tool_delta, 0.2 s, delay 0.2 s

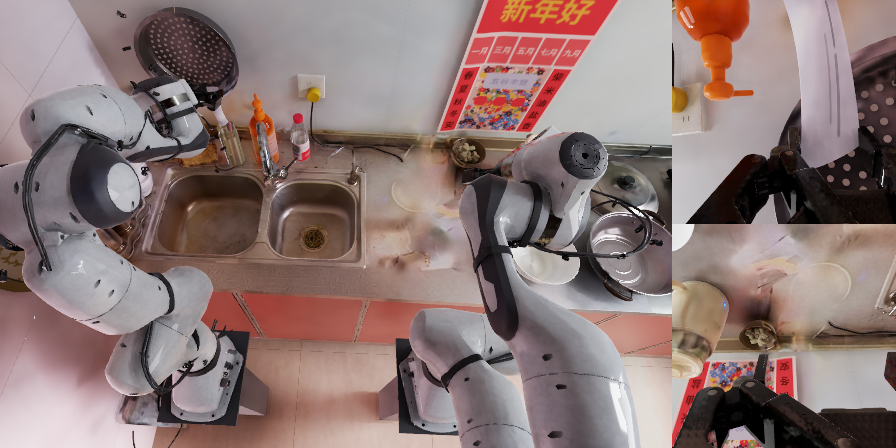R 363 707 510, 3 87 49, -100 1 4, 88. L -339 788 879, 36 45 81, -90 -7 44, 47. Camera 1112, 2 87 49, 100 -2 0

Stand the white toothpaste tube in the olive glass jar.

L509499506501497501460
